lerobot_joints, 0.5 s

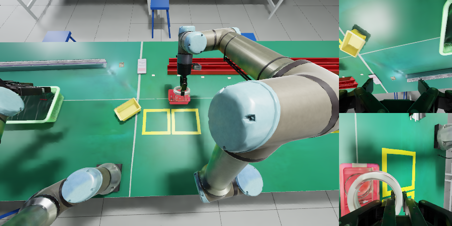R joints 98 -66 87 -78 -85 -81, 452 -103 154, -55 1 -84, -84 1 55, 15. L joints 115 -111 123 -128 -116 35, 380 524 333, 55 -22 -80, 29 96 -6, 87. Camera 73 -7 771, 38 -2 -93, -3 -100 1
{"right_j1.pos": 98.5, "right_j2.pos": -66.0, "right_j3.pos": 86.6, "right_j4.pos": -78.5, "right_j5.pos": -85.1, "right_j6.pos": -81.4, "right_grip.pos": 17, "left_j1.pos": 114.8, "left_j2.pos": -111.4, "left_j3.pos": 122.5, "left_j4.pos": -128.5, "left_j5.pos": -115.8, "left_j6.pos": 35.1, "left_grip.pos": 100}

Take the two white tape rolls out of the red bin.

{"right_j1.pos": 82.6, "right_j2.pos": -56.8, "right_j3.pos": 71.0, "right_j4.pos": -71.9, "right_j5.pos": -84.3, "right_j6.pos": -80.0, "right_grip.pos": 0, "left_j1.pos": 114.8, "left_j2.pos": -111.4, "left_j3.pos": 122.5, "left_j4.pos": -128.5, "left_j5.pos": -115.8, "left_j6.pos": 35.1, "left_grip.pos": 100}
